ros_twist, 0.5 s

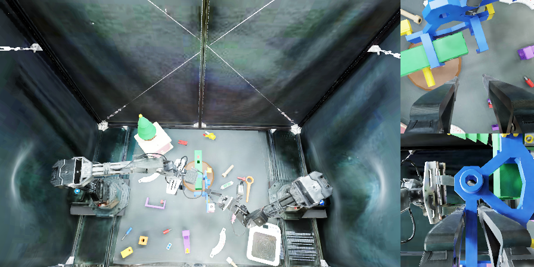R -3 -33 231, 59 81 4, 2 3 -100, 14. L 25 64 226, -13 -45 -88, -97 24 2, 29. Camera -217 19 1256, 44 -1 -90, 1 -100 2

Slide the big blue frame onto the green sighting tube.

right_twist: {linear: {x: 0.022, y: 0.001, z: -0.001}, angular: {x: 0.00, y: 0.00, z: 0.00}}
right_gripper: {position: 0.000}
left_twist: {linear: {x: 0.000, y: 0.000, z: 0.000}, angular: {x: 0.00, y: 0.00, z: 0.00}}
left_gripper: {position: 0.030}
